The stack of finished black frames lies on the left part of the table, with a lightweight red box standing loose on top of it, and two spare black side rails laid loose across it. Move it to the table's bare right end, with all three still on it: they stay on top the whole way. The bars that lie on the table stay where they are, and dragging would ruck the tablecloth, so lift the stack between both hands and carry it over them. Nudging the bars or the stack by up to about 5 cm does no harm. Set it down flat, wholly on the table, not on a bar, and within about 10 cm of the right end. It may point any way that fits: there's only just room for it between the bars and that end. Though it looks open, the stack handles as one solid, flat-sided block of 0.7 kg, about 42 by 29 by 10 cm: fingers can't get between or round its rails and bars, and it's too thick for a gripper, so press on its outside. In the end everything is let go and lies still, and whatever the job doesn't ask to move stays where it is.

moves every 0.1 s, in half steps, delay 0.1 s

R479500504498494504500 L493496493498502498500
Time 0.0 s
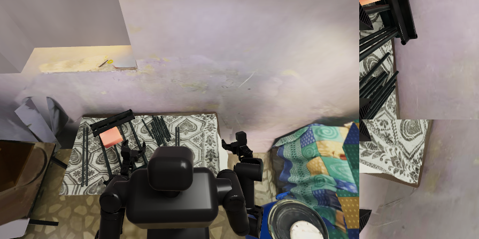C559 R571779382480558579596497527094e571769261 L426779381510524596599503489095e414759235

R457500508497488508500 L485492486498504496500
R436498514497482510500 L476488483496504496500e451472487
R428500513495480512500 L472488481496504496500e439464486
R430498513497480510500 L474486481498506498500
R432500513497482510500 L474490481496504496500
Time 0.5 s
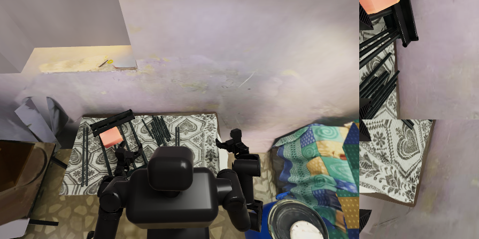C559 R556778385464557574591505540094e574770267 L422777376516526595599497485095e407754233

R428502513495480512500 L470488483496504496500e467468487
R431500511495482512500e518500540 L470490483496504496500e461464488
R431500511495482510500e516500538 L468492483496506496500
R433500511495482508500 L468494483497506494500
R431500509497482510500 L465494486496504496500
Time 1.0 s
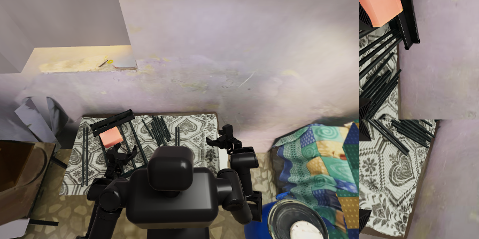C559 R538779388448556564583515554094e576771277 L415774372522528593597490480095e401747229

R429500509497482510500 L465494486496504496500e477474494
R427502509495482510500 L465496486494504495500e475472493
R429502507495484510500 L465498486496504498500
R431502507497484510500 L465498488496504496500
R425502507497484510500 L463496488497504494500
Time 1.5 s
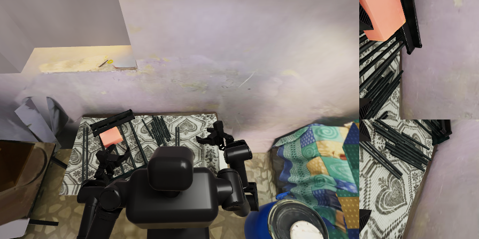C559 R521779390434553554572524565094e574772287 L407773369528529592596484476095e397742228

R429502505497484510500 L465498488496504496500
R427502505495484510500e496498538 L465500490494504495500
R427502505495486508500e496498540 L463500490494504495500
R433502505497486506500 L463498490496504496500
R431502503497486508500 L465502490496504496500
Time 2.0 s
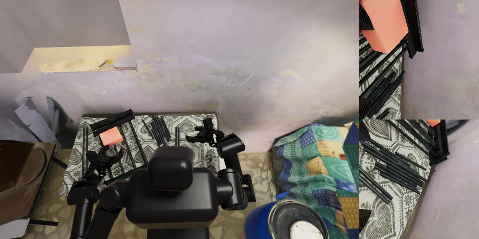C559 R503779391424550543561531573094e571773295 L399772366533530589594478472095e393739228

R425502503497486510500 L463502492494506495500
R427502503497486510500 L465500492494506495500
R428504501497486508500 L462500494496504496500
R426504501497486508500e486496537 L463502492497504494500
R428504501497486508500e488494537 L464502494497504494500
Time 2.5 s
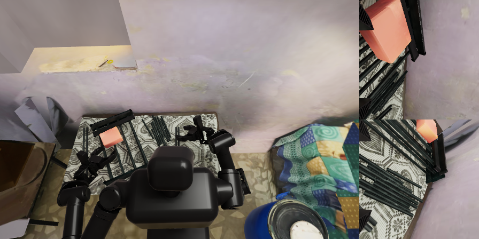C559 R484780392416544532549537579094e566773303 L391772364540531586591472468095e389737230

R434506501495488506500 L464502494496504496500
R430506501495488506500 L462504494496504496500
R428502499497488506500 L464504496497504494500
R430506499497490506500 L464506496495504493500
R426506499497490506500e481492532 L464506498495504493500
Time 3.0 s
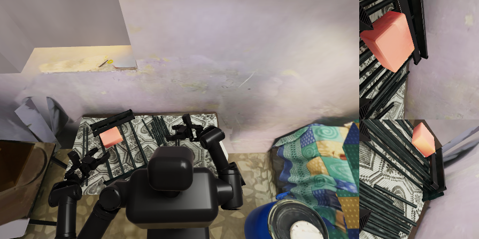C559 R467781392411540522539542582094e560772311 L382773362546532583587465465095e384736233

R430506497497490506500e487490533 L464506498496504496500
R434508497498490504500 L466512499496504496500
R430508497497490506500 L468516501497504494500
R428506495499490506500 L472518501497504494500
R430510495498490504500 L478524502497506494500
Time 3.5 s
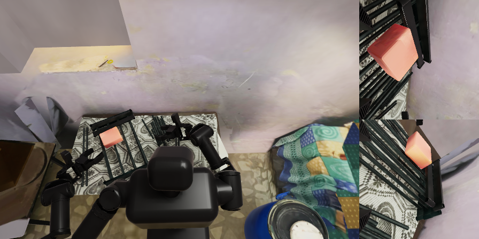C559 R449782392408536514530545584094e553770318 L374776362551532580584460463095e379735238

R430508493498490504500e478484536 L481528504497506494500
R436506496498492504500e486482535 L485528505497504494500
R464510498 L492518503
R468506497500496502500 L498514504498502498500
R464502494 L500514504
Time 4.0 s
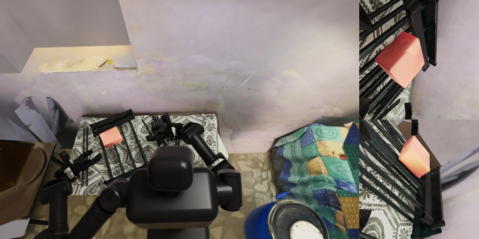C559 R436784391406533508524547585094e548768325 L371782362555532577581455461095e376736243

R466504495498496502500e498486524 L500514504498502498500
R472504497e505482529 L502512504498502496500
R484510502 L502510504
R486506497500496500500 L500508502
R484502496 L500506502500502498500
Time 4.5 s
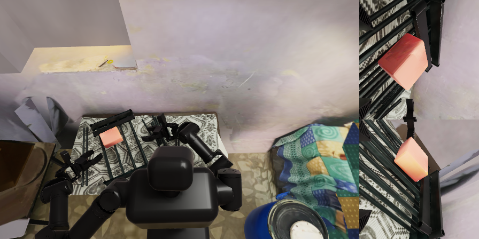C559 R430784390405532505521548585094e547765328 L371785363556532576579453461095e375737245

R484502498e506486519 L500506502
R484502498e510484521 L500506504
R490508499 L502506502498502500500
R494506499 L502504502
hold
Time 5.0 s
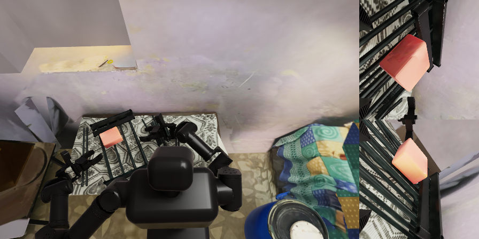C559 R427785390405532505520548585094e547763331 L371786363558532575578452460095e374737246

Re505494509
Re505494509
hold
hold
hold
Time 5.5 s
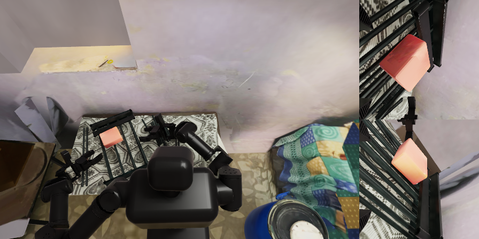C559 R426785390405531505520548585094e547763332 L371786363558532575578452460095e374737246

hold
hold
hold
hold
R493516485513496507500 L505512490514504505500
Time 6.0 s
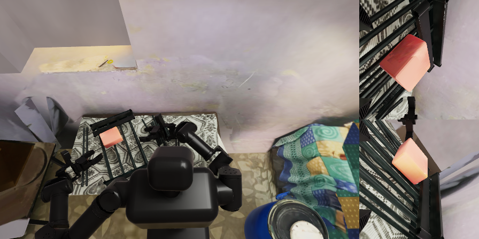C559 R426785390405532505520548585094e547763331 L371786363558532575578452460095e375738246

R489532473525492511500 L512524483525506513500
R483548466514494503500 L519534492516502506500
R478538478 L523528506
R475522485e491496507 L521518512
R479518486e495492512 L517516510
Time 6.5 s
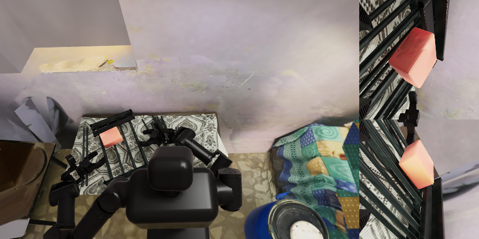C559 R422792385404526505515539591094e548765329 L376793363559527576579461453095e378743246

R487508487 L515504508
R489496487 L518496506
R486490482 L520492504
R484486476 L522490502
R484478476498496504500e507490513 L522484502
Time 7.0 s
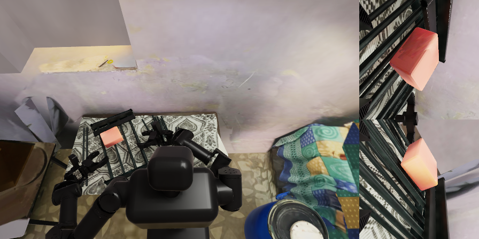C559 R421793385404529508519537591095e548764330 L377794364556528578581461455095e379743245

R483470474497494506500e508488517 L520476504
R481468474502492504500 L518472504
R478462476501494506500 L516468506504504498500
R480460476499494506500 L516468506504504498500
R480458476499492506500 L516468506504504498500
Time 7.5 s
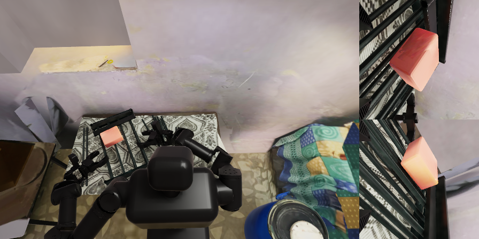C559 R421791385405530508519538590095e550762332 L377791364556529578581461456095e379742244

R480462478499494506500e501490512 L518474506504506498500
R480470478499494506500e499492510 L518480504504506498500
R481476474501492506500 L518484504504504498500
R481478474499492506500 L518484504504504498500
R480478476499494506500 L518484504504506498500
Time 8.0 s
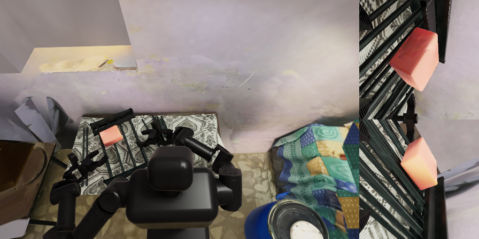C559 R421789385405529508519538590095e550761333 L377790364556529578581461456095e379741244

R480478476499494506500 L518484504504506498500
R481478474499494506500 L518484504504506498500
R481478474499492506500 L516484504504506498500
R481478474499492506500 L516484504504504498500
R481478474499494506500 L516484504504504498500
R481480474499494506500 L518486504504506498500
R481480474499494506500 L518486504504506498500
R481480474499492506500 L516484504504504498500
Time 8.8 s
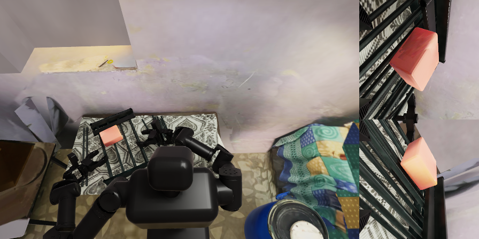C559 R421789385405529508519538590095e551761333 L377790364556529578581461456095e379741243

R483470474499494506500 L520476504504506496500
R486462475499494506500 L522468504504506496500
R494448475499494508500 L530454505506506499500
R500438476499494508500 L536444506506506499500
R513430475499496506500 L550440505504508498500
R525428474501498506500e544488504 L560440504504510498500
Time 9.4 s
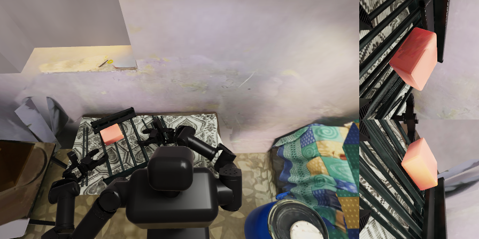C559 R426783384405530509520539590095e556760333 L381782364557529577581461456095e379739241

R539436474501498508500e555490495 L574446505504512498500
R547446471501498506500 L582456506504512498500
R535458471 L570466503504510496500
R537468470499498506500 L572474501504510496500
R547474469499500506500 L582480502504510498500
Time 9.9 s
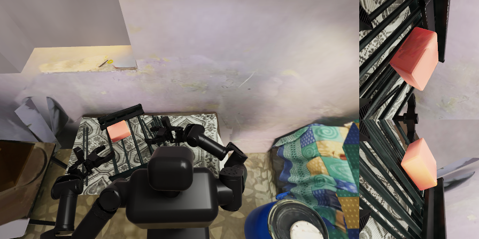C559 R440775384405529513524538590095e570758330 L395775366560529575579462452095e379737239

R547478473499500506500 L584482502504512496500
R545476474499500508500 L584484502504512496500
R551478473499500508500e545502456 L588486503504512496500
R547480473501500506500e540502458 L584482500504512496500
R547480473501500506500 L584482500504512496500
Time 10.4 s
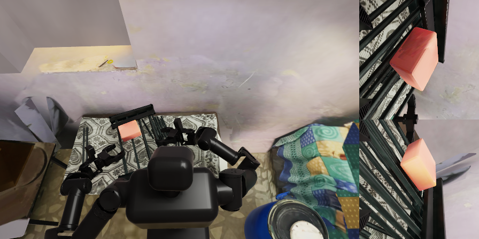C559 R457775382406529519529537588095e583756322 L411775366564528572576462447095e380738240

R551480473499500506500 L588482503504512496500
R547480475499500506500 L584482500504512496500
R545480474499500506500 L584482500504512496500
R551480475499500508500 L588482501504512496500
R545480474501498508500 L584482500504512496500
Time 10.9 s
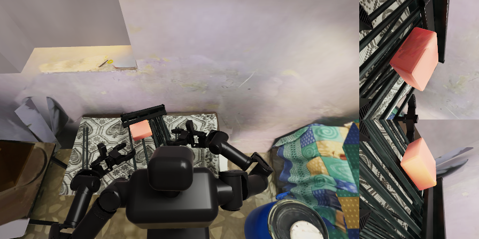C559 R474775381407529524534537586095e596751312 L428776368567528568573463443095e379741242

R545482474501500506500e534482457 L585480498504512496500
R549482475499500506500e535478453 L589480499504512496500
R545482474499500506500 L585480498503512494500
R545482476499500506500 L585480496503514494500
R549482475499500506500 L589480497505514494500
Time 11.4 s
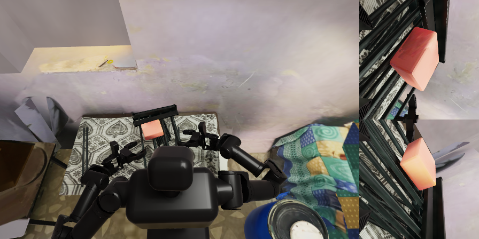C559 R491775380409529529539537585095e606742302 L444776369571529564570463439095e378745248

R545482476501500506500 L585478496505512494500e507530529
R545482474501498506500 L585478496503512494500e509534531
R549482475499498508500 L589476499505512494500
R543486476499500506500 L585476496505512494500
R544488478499500506500 L587476493503512494500
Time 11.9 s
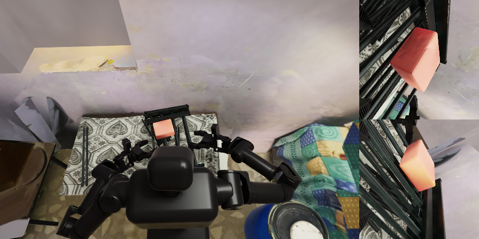C559 R508774379410528534543536583095e614728296 L460776371574529561567464435095e380753257

R551486477499500506500 L591476493503512494500
R544488478500500504500 L587474493505512492500
R544488478500500504500e512436497 L585476492505512492500
R549488477501500506500e509428509 L591476491503514492500
R542490478 L585478491501512492500
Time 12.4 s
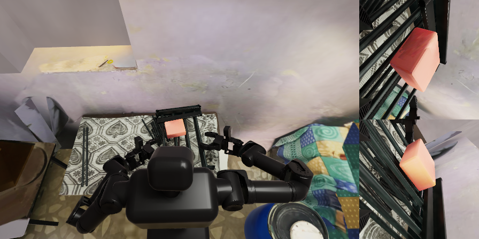C559 R525774378412527539547536580095e619711294 L477776372577529557564465431095e384761266

R544492478500498504500 L585478491501512492500
R548488481502500504500 L591476491501514492500
R542490478e496444524 L585478491501512492500
R542494478500500504500e494456521 L585480491503512492500
R546496481502500504500 L589484491501512492500
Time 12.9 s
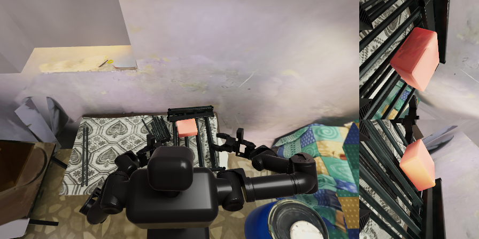C559 R542774376414527544552537577095e619697298 L494776374580528553560465428095e392769276

R542496480 L586484489501512492500
R532510483502498502500 L576500488501512492500
R528524485 L570516487501512494500
R508514485502496504500 L550506483499510494500
R491518487502494504500 L534506483499508492500
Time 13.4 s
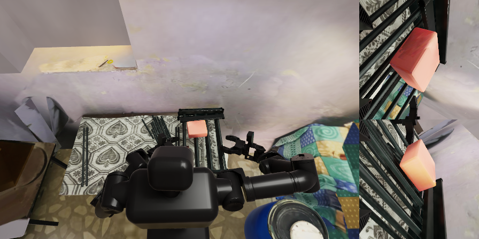C559 R555780375416528547555537575095e619698297 L507781374582529549556465425095e400773282

R483524490504494504500 L527514487501506492500
R483524488503494506500 L526516484501506492500
R481516490503494506500 L524510482499506492500
R479510492504494504500 L522506482499506492500
R479508492502494504500 L522502482501504492500
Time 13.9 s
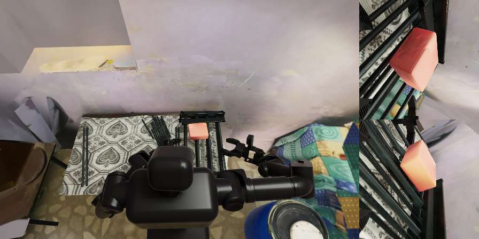C559 R556788374416528548555537575095e619706294 L507789375583528549556465425095e401773282

R479500494502492504500 L522494484501504492500
R479496494502492504500 L522492484499506492500
R479494494502494504500 L522490486497506492500
R477498494502494504500 L522492486497506494500
R477496494502494504500 L522488486499506494500
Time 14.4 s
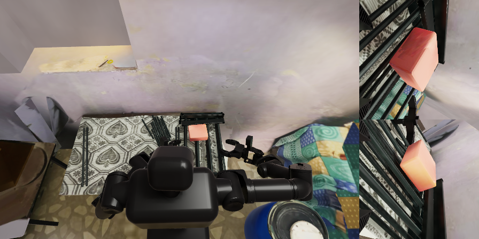C559 R556791374416529547555538575095e619710293 L507792375583529548556464425095e401773281

R479494494502494504500 L522488486499506492500
R479496494502494504500 L524490484497506492500
R479494494501494506500 L522486484499504492500
R477490492501492506500 L522486484499504492500
R477490490502492504500 L522486484499504494500
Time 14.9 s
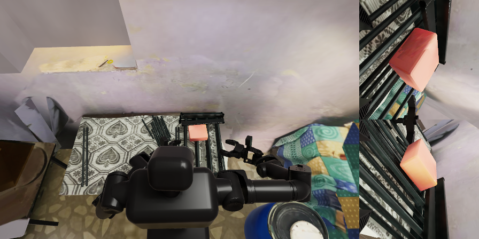C559 R556792375416528547555538574095e619712292 L508793375583529548556464426095e401774281

R477490490502494504500 L522486482499506494500
R477490488502494504500 L522486482499506494500
R477490488502494504500 L522486482499506494500
R477490488502494504500 L522486482499506494500
R477490488502494504500 L522486482499506494500
R477490488502494504500 L522486482499506494500
R477490488502494504500 L522486482499506494500
R477490490502494504500 L522486482499506494500
R477490490502494504500 L520486482499506494500
R477490488502492504500 L520486482499506494500
R471492487502492504500 L516488482499506494500
R467494489502494504500 L512490483499506494500
R457494488502494504500 L502490482499506494500
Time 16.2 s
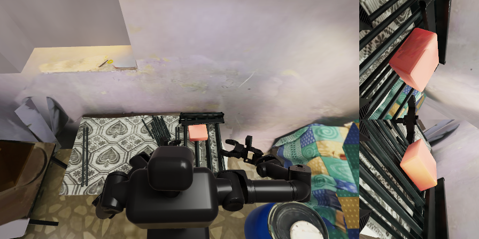C559 R556792376417529547555538575095e619713292 L507793375583529548556464425095e401773281

R451494485499494506500 L496488483499504494500
R455492483499492506500 L500490484499504494500
R457492484500492504500 L502490484499504494500
R457492484500492504500 L502488484499504494500
R457492484499492506500 L502490484499504494500
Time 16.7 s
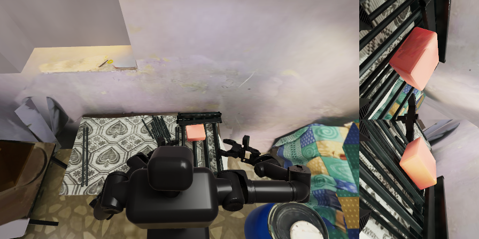C559 R552792376417529547555538574095e619714291 L503793375583528548556464425095e398772280

R459492484501492506500 L504490484498506496500
R460492482502492504500 L504490484498506496500
R460492482500494504500 L504490484498504496500
R462492482499492506500 L505488486499504494500
R466492482499492506500 L512488485499504494500
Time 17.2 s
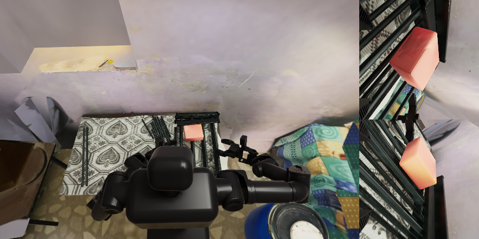C559 R549792376417529548555538574095e619715291 L500793375583528548556464425095e396771279

R470492483499492506500 L514488485499504494500
R472492481500492504500 L516488485499504494500
R474492481502492504500 L518490486499506494500
R474492481502492504500 L518490486499506494500
R474492481499492506500 L518490484498504496500
R474492481499492506500 L518490484498504496500
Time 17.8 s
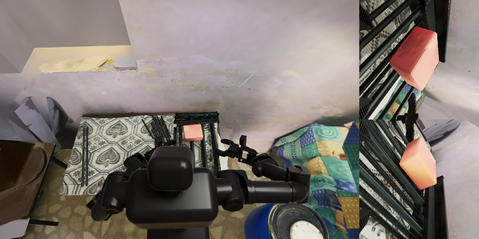C559 R548792376417529547555537574095e618715291 L500793375583528548556464425095e396771279

R474492483499492506500 L518488484499504494500
R474492483500494504500 L518488484499506494500
R474492483500494504500 L518488484499506494500
R474492483501492506500 L518490484497506494500
R474492481501492506500 L518490484497506494500
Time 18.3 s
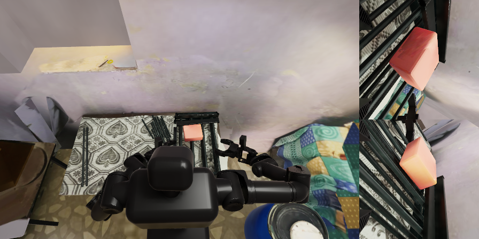C559 R548792376417529547555538574095e619715291 L500793375583528548556463425095e396771279

R474492481500492504500 L518488484498504496500
R474492483500492504500 L518490484498504496500
R474492483500492504500 L518490484499506494500
R474492483500494504500 L518488484499506494500
R474492483499494506500 L518488484499504494500
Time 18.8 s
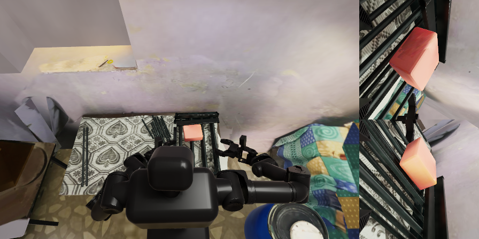C559 R548792376417529547555538574095e618715291 L500793375583528548556463425095e396771279

R474492481501492506500 L518490484499504494500
R474492481501492506500 L518490484499506494500
R476492483500492504500 L520490484498506496500
R476492481500492504500 L520490484498504496500
R474492481500492504500 L520490484499504494500
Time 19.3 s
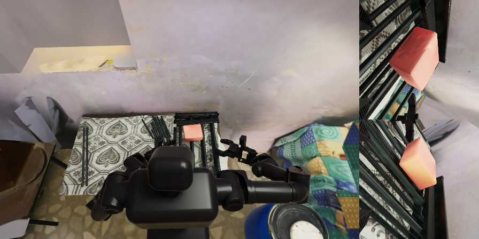C559 R548792376417528547555538575095e618715291 L499793375583528548556464425095e396771279

R474492483500492504500 L518488484499506494500
R476492483499492506500 L518488484499506494500
R476492481499494506500 L520490484499506494500
R474492481502494504500 L520490484499504494500
R474492483502494504500 L518490484498504496500
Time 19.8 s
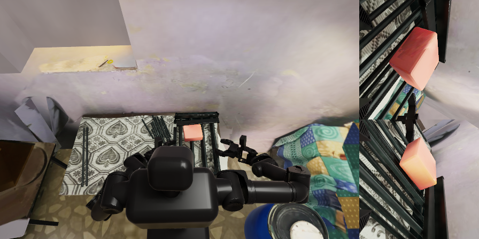C559 R548792376417528548555537574095e618715291 L499793375583528548555463425095e396771278

R476492483500492504500 L518488484498504496500
R476492483499492506500 L520488484499506494500
R476492483499492506500 L520488484499506494500
R476492483500492504500 L518490484499506494500
R474492483500494504500 L518490484499504494500
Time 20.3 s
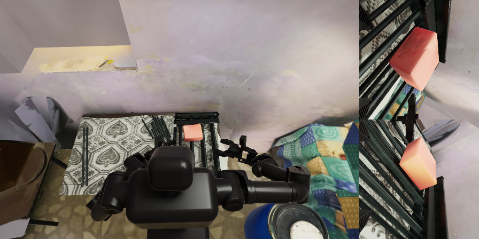C559 R548792376417528547555538575095e618715291 L499793375583528548556464425095e396771279

R474492483500494504500 L520490484499504494500
R476492483499492506500 L520488484498506496500
R476492483499492506500 L520488484498506496500
R476492483500492504500 L518488484499504494500
R474492483500494504500 L518488484499504494500
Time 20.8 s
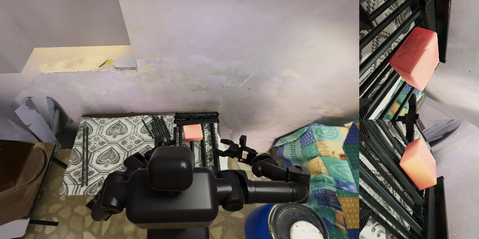C559 R548792376417528547555538575095e618715291 L499793375583528548556464425095e396771279

R474492483502494504500 L520488484499504494500
R476492483501492506500 L520488484499506494500
R476492483499492506500 L520488484499506494500
R476492483500492504500 L520490484499506494500
R474492483500494504500 L518490484499504494500
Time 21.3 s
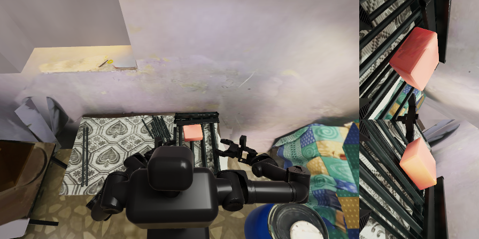C559 R548792376417528547555537575095e618715291 L499793375583528548556464425095e396771278

R474492483500494504500 L518488484499504494500
R476492483499492506500 L520488484499504494500
R476492481499492506500 L520488484498506496500
R476492481499492506500 L520490484498506496500
R476492483502494504500 L520488484499506494500
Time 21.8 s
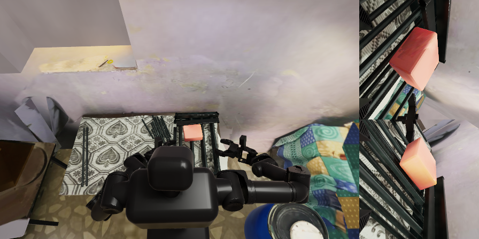C559 R548792376417528547555538575095e618715291 L499793375583528548556464425095e396771278

R476492483502494504500 L520488484499504494500
R474492483499494506500 L520490484499504494500
R474492483499492506500 L518488484499504494500
R476492483499492506500 L518488484499506494500
R476492483500494504500 L520488484499506494500
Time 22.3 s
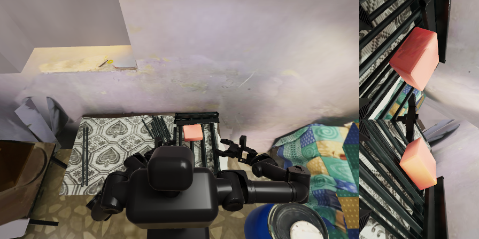C559 R548792376416528547555538575095e618715291 L499793375583528548556464425095e396771278

R474492483500494504500 L520490484499506494500
R474492483499494506500 L520488484497504494500
R476492483499492506500 L518488484497504494500
R476492483499492506500 L518488484499506494500
R476492483502492504500 L520490484498506496500
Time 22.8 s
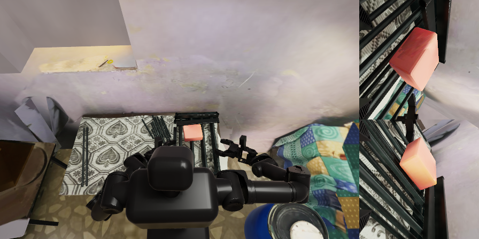C559 R548792376417529547555538575095e618715291 L499793375583528548556463426095e396771279

R476492483502494504500 L520490484498506496500
R474492483500494504500 L518488484499504494500
R474492483499494506500 L518488484499504494500
R476492483499492506500 L520490484499504494500
R476492483499492506500 L520490484499506494500
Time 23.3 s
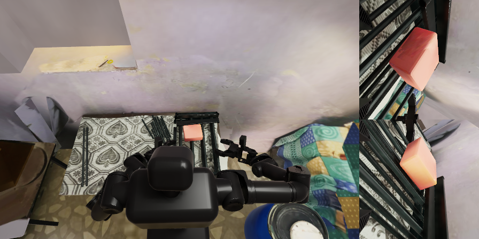C559 R548792376417529547555538575095e619715291 L499793375583528548556463425095e396771279

R476492483499494506500 L520488484499506494500
R476492483500494504500 L520490484498504496500
R474492483500494504500 L518490484498504496500
R474492483501494506500 L520488482499506494500
R476492483501492506500 L520488484499506494500
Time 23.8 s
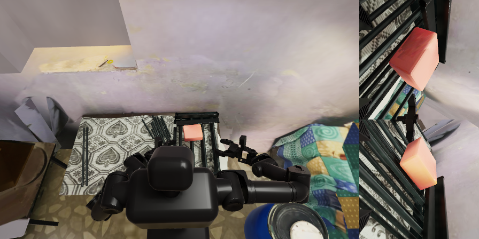C559 R548793376417529547555538574095e619715291 L499793375583528548556463426095e396771279

R476492483499492506500 L518488484499506494500
R476492483500492504500 L518488482499506494500
R476492483500492504500 L520490482499506494500
R476492483500492504500 L520490484499506494500
R485494486500494504500 L520490484499504494500
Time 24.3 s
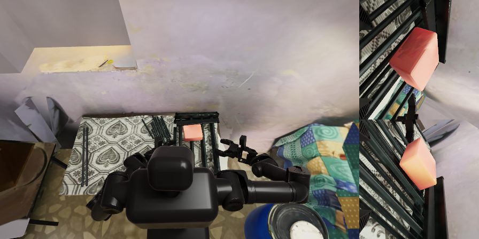C559 R548792376417528547555538575095e618715291 L499793375583528548556463425095e396771279

R497494492500494504500 L520490484498504496500
R508494497500494504500 L518492486498506496500
R516494502 L515494491499504494500
R522486502 L500496498
R528476503 L486498503
